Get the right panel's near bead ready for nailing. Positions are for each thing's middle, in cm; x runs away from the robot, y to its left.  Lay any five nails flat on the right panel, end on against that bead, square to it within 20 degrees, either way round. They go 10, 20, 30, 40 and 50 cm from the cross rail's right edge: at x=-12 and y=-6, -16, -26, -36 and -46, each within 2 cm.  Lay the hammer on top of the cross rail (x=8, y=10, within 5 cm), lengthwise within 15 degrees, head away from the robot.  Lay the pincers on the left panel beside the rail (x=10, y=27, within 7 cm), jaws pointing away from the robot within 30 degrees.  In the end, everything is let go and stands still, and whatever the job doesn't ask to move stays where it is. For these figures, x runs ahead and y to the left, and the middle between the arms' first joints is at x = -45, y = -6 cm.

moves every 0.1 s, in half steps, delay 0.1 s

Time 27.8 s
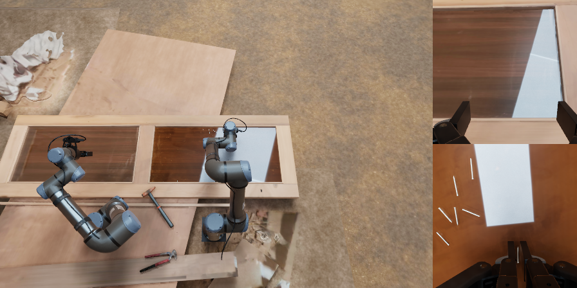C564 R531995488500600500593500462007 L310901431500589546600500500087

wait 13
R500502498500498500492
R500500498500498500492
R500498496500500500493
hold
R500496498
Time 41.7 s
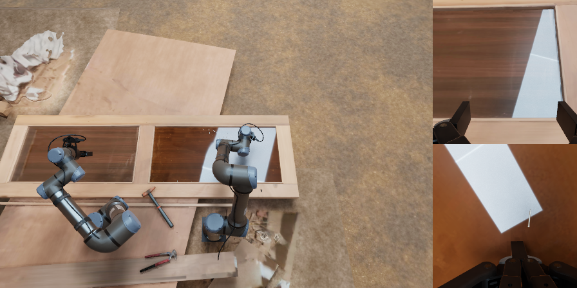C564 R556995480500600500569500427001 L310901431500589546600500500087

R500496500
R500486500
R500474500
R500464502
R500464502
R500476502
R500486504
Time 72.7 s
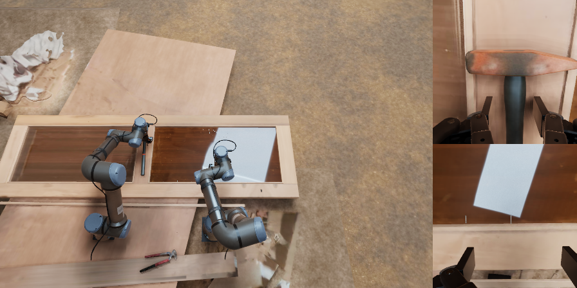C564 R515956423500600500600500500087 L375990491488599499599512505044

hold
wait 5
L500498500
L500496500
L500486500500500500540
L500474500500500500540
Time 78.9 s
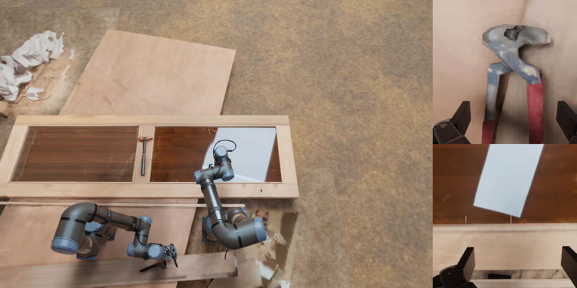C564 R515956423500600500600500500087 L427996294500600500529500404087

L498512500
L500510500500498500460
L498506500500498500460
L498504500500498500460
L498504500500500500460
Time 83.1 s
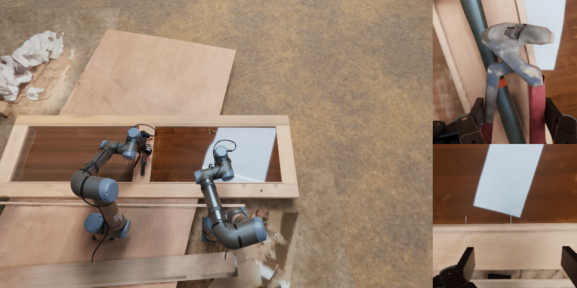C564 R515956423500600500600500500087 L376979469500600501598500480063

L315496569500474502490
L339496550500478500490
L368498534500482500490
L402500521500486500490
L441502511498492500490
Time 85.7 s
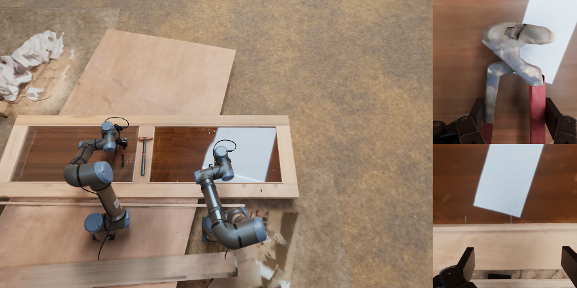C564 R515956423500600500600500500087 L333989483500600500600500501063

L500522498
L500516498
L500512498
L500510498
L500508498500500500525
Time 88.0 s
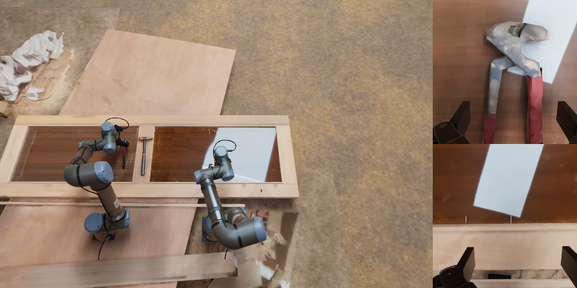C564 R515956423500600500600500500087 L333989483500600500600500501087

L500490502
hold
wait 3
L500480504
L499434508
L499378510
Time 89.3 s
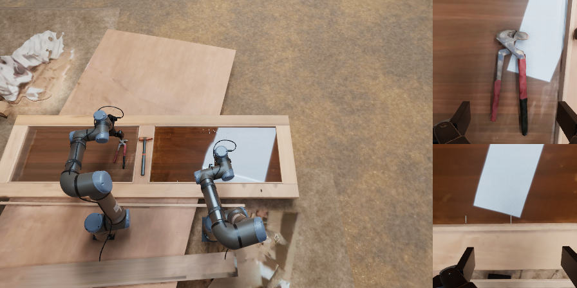C564 R515956423500600500600500500087 L333956483500600500600500501087

hold
hold
hold
hold
hold
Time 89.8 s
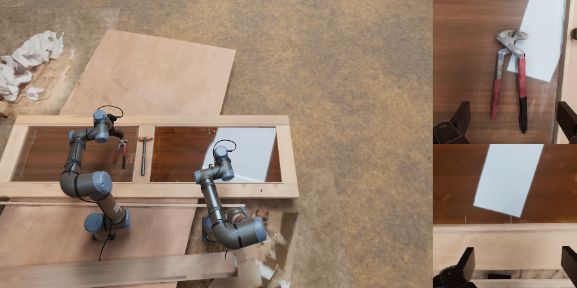C564 R515956423500600500600500500087 L333955483500600501600500501087

hold
hold
hold
hold
hold
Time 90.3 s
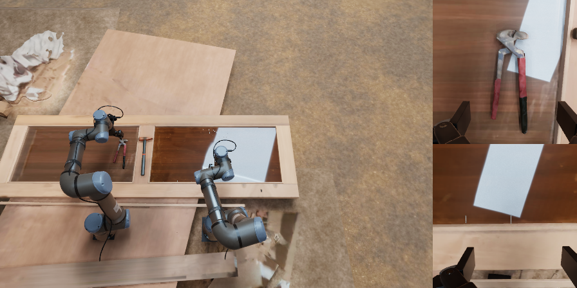C564 R515956423500600500600500500087 L333955483500600501600500501087

hold
hold
hold
hold
hold
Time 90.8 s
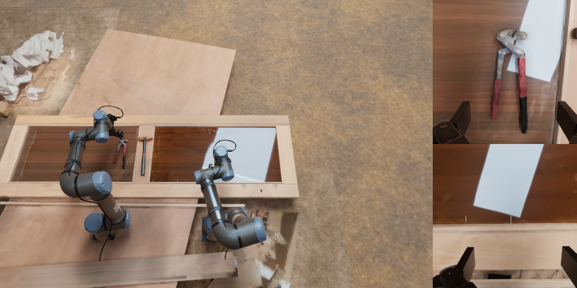C564 R515956423500600500600500500087 L333955483500600501600500501087

done
